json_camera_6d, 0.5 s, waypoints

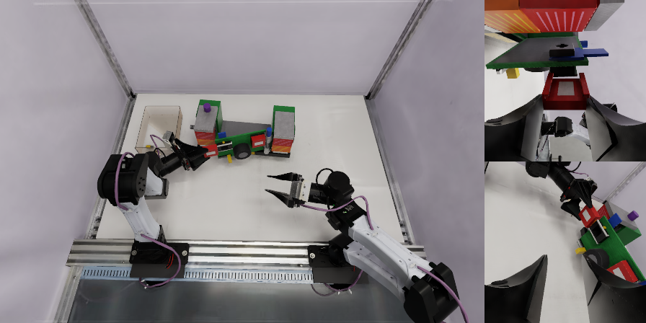R 87 68 810, -98 -17 11, 16 -99 -5, 41. L -138 -32 955, 80 -54 27, -2 -47 -88, 47. Camera 956, -1 -50 -87
{"right": {"position": [0.087, 0.068, 0.810], "rotation": [-0.120, 0.027, -0.992, 0.161, -0.986, -0.046], "gripper": 0.041}, "left": {"position": [-0.138, -0.032, 0.955], "rotation": [-0.599, -0.702, 0.385, -0.017, -0.469, -0.883], "gripper": 0.047}}

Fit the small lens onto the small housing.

{"right": {"position": [0.087, 0.068, 0.811], "rotation": [-0.117, 0.032, -0.993, 0.156, -0.987, -0.050], "gripper": 0.041}, "left": {"position": [-0.139, -0.030, 0.964], "rotation": [-0.605, -0.680, 0.415, -0.017, -0.510, -0.860], "gripper": 0.001}}
